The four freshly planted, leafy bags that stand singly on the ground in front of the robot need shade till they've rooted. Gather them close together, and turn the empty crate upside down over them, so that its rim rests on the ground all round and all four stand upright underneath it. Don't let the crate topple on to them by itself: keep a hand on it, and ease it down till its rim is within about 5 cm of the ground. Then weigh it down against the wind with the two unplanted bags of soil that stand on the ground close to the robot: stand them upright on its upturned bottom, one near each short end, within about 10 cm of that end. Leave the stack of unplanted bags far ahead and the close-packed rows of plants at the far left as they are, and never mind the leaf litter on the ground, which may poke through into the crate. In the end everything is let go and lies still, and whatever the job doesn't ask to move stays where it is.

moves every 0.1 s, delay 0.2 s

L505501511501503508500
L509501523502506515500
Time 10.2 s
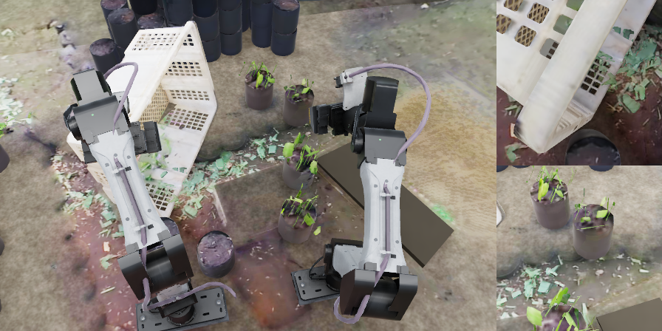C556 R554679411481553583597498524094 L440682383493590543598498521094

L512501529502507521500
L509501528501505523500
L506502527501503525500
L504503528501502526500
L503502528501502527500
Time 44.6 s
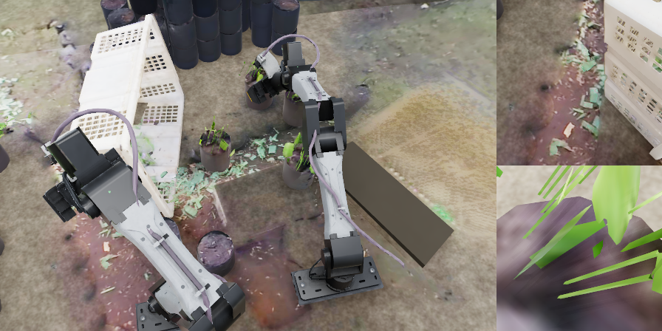C556 R513753499446568550567500574093 L426676357453573549571498570094

R497509498498502499500
R497508498498502499500
R498508497
R499507497
R500507497
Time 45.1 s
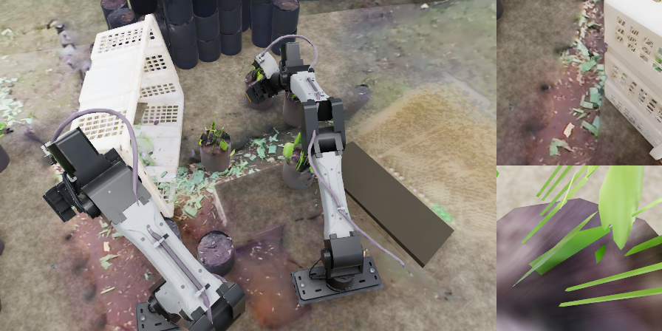C556 R512753499448569551569499572093 L426676357453573549571498570094

R501505497
R500504498
R500502499
hold
hold
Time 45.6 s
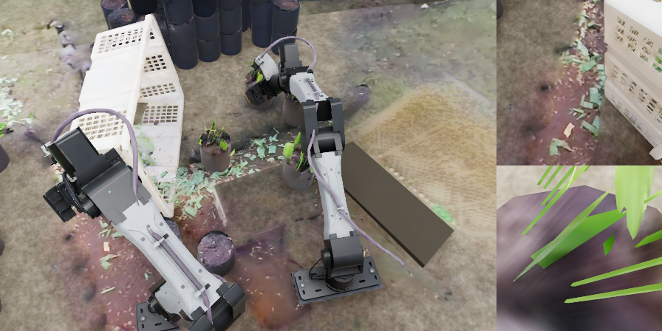C556 R512755499448569550569500572093 L426676357453573549571498570094

R500501499499499500494
R500501499499499500494
R500500500500500500488
R500496502501500501488
R500493502502500501488
R500493502502500501488
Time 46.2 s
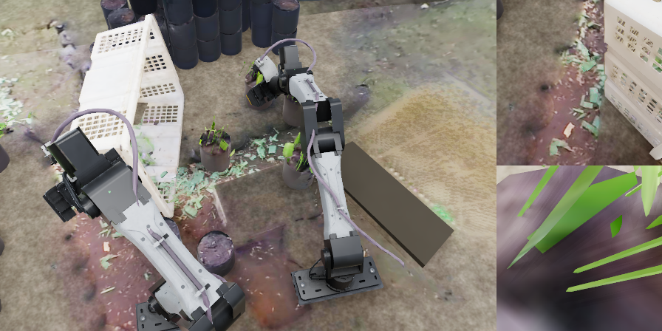C556 R512757498448571549569501572079 L426676357453573549571498570094

R501479502501500501488
R501463502501500501488
R500463503502500501488
R498465507506500502488
R498466510508500502494
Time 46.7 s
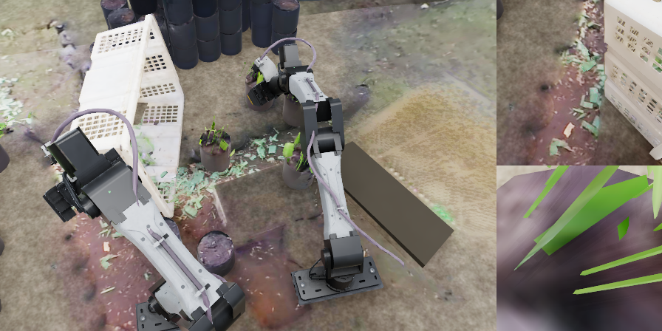C556 R513756495449574545569504572072 L426676357453573549571498570094

R499466510507500502494
R499466510507500502494
R499466511508500502504
R486466501508503502500
R474467491507507502500
